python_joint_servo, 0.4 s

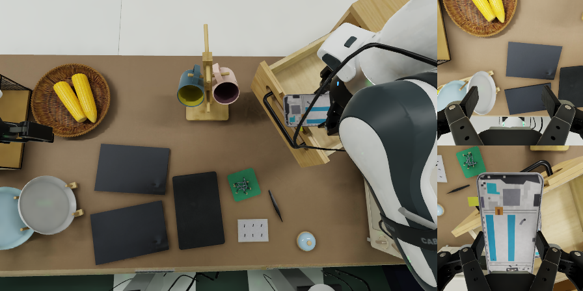R joints 5 24 13 -57 -5 80 -74, 630 -225 358, 0 -1 -100, 100 2 0, 76. L joints -10 3 9 -85 0 90 2, 571 412 355, 3 0 -100, 0 -100 0, 88. Camera 468 28 873, 16 -4 -99, -2 -100 3
right.servo_j([0.082, 0.421, 0.222, -0.991, -0.086, 1.394, -1.299])
right.gripper.move(0.076)
left.servo_j([-0.167, 0.054, 0.154, -1.488, -0.006, 1.562, 0.039])
left.gripper.move(0.088)

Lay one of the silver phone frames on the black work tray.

right.servo_j([0.197, 0.169, 0.250, -1.394, -0.025, 1.547, -0.692])
right.gripper.move(0.060)
